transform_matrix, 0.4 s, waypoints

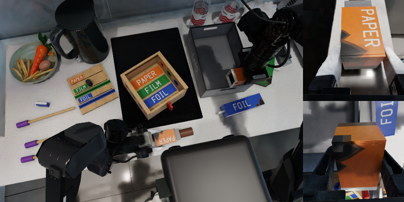R 348 -318 162, -6 -6 -100, -99 10 5, 46. L 226 -6 23, -3 -91 -42, -100 4 -1, 46. Camera 162 40 743, 29 -7 -96, -24 -97 0
right matrix: -0.097 -0.994 -0.056 0.348 -0.993 0.100 -0.059 -0.318 0.064 0.050 -0.997 0.162; gripper: 0.046
left matrix: -0.020 -0.999 -0.030 0.226 -0.419 0.035 -0.907 -0.006 0.908 -0.005 -0.420 0.023; gripper: 0.046

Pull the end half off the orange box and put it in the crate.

right matrix: -0.112 -0.991 -0.072 0.378 -0.991 0.117 -0.062 -0.347 0.070 0.064 -0.995 0.137; gripper: 0.000
left matrix: -0.018 -0.999 -0.051 0.224 -0.424 0.054 -0.904 -0.004 0.906 0.006 -0.424 0.022; gripper: 0.000
